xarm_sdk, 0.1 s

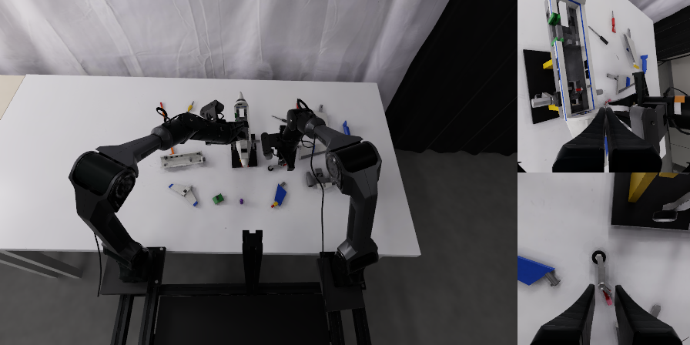R 356 -115 60, 2 16 -99, 99 14 4, 22. L 366 19 171, 41 -62 -67, -7 -75 66, 0. Camera -191 -29 918, 49 -1 -87, 2 -100 2
right.set_servo_cartesian([355.7, -115.0, 60.4, 177.4, -9.0, 98.7])
right.set_gripper_position(185)
left.set_servo_cartesian([366.1, 18.8, 170.7, 135.6, -20.4, 13.8])
left.set_gripper_position(0)

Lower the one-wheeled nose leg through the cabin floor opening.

right.set_servo_cartesian([354.7, -111.8, 56.4, 178.5, -9.6, 99.4])
right.set_gripper_position(199)
left.set_servo_cartesian([365.9, 18.6, 170.5, 135.6, -20.4, 13.8])
